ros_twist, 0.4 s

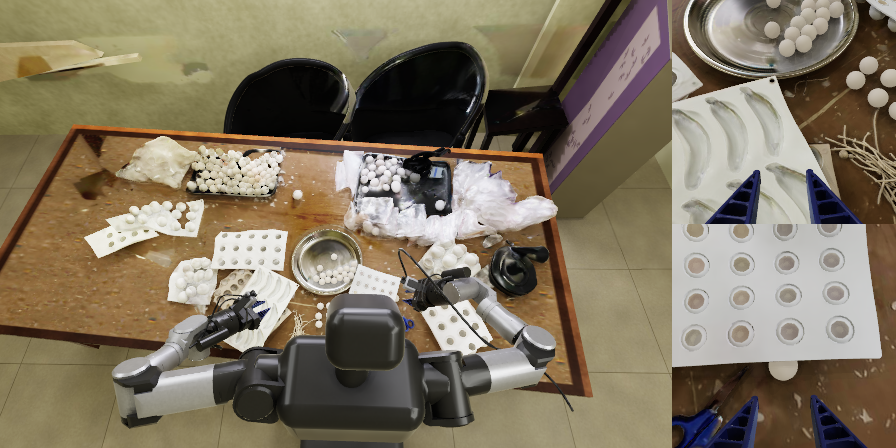R 334 -217 71, 19 57 -80, 95 -32 0, 35. L 276 298 135, 54 -58 -61, -73 -68 0, 31. Camera -90 9 1426, 48 3 -88, 1 -100 -2

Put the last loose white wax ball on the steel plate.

right_twist: {linear: {x: -0.003, y: -0.007, z: -0.019}, angular: {x: 0.00, y: -0.01, z: 0.03}}
right_gripper: {position: 0.036}
left_twist: {linear: {x: 0.000, y: 0.000, z: 0.000}, angular: {x: 0.00, y: 0.00, z: 0.00}}
left_gripper: {position: 0.030}
